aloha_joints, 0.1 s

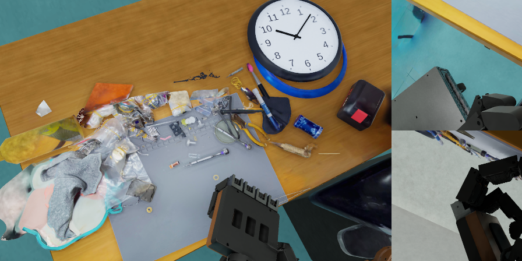R joints 121 -95 59 56 94 -49 -25, 397 -35 -5, 91 38 16, 41 -87 -29, 49, tips -92 -72 150, -116 -136 143, -76 -139 150, -37 -91 43, -18 -109 36. L joints -143 -100 -32 62 18 -61 126, 432 -19 9, -27 17 -95, 95 19 -23, 33, tips -96 78 145, -93 108 138, -71 127 136, -37 90 43, -18 109 35. Camera 444 150 760, 29 -12 -95, -10 -99 10
[-2.497, -1.739, -0.566, 1.076, 0.309, -1.057, 2.204, 0.22, -0.096, 0.078, 0.145, -0.093, 0.108, 0.138, -0.071, 0.127, 0.136, -0.037, 0.090, 0.043, -0.018, 0.109, 0.035, 2.120, -1.651, 1.022, 0.981, 1.637, -0.852, -0.432, 0.32, -0.092, -0.072, 0.150, -0.116, -0.136, 0.143, -0.076, -0.139, 0.150, -0.037, -0.091, 0.043, -0.018, -0.109, 0.036]

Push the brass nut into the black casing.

[-2.495, -1.749, -0.559, 1.092, 0.311, -1.080, 2.203, 0.22, -0.095, 0.078, 0.145, -0.092, 0.109, 0.142, -0.071, 0.127, 0.138, -0.037, 0.091, 0.043, -0.019, 0.110, 0.035, 2.120, -1.651, 1.022, 0.981, 1.637, -0.852, -0.432, 0.32, -0.092, -0.072, 0.150, -0.116, -0.136, 0.144, -0.076, -0.138, 0.150, -0.038, -0.091, 0.042, -0.018, -0.109, 0.035]
